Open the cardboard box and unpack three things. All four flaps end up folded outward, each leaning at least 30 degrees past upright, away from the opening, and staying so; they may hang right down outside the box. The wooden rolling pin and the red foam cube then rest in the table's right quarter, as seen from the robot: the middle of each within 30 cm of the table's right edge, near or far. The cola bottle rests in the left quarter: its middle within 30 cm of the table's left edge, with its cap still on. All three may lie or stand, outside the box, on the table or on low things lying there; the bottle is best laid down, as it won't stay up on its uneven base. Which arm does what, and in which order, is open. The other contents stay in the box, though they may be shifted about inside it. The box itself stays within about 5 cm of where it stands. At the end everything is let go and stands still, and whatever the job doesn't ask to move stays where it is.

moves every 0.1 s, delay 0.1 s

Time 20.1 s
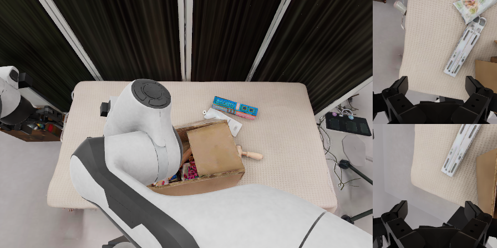C566 R439645284449585490584552515085e550553212 L390643305500600499598500519085e439551199

R513506503501500495500
R526511505502500490500
R535514506503500486500
R533512505503500486500
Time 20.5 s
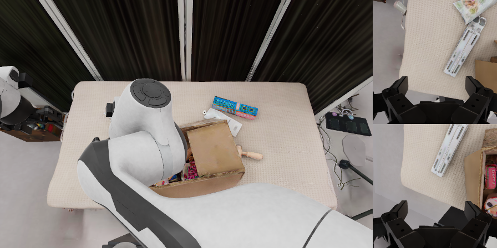C566 R449649286462592493591539517085e552553211 L390643305500600499598500519085e439551199

R532512506503500486500
R533513507502500486500
R534513507502500486500
R533513505503500486500
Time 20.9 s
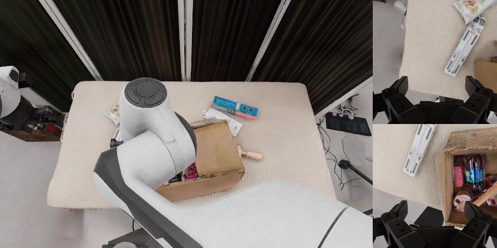C566 R463655289481598496597519518085e554553211 L390643305500600499598500519085e439551199

R532512505503500486500
R532512505503500486500
R533512507503500486500
R532513507503500486500
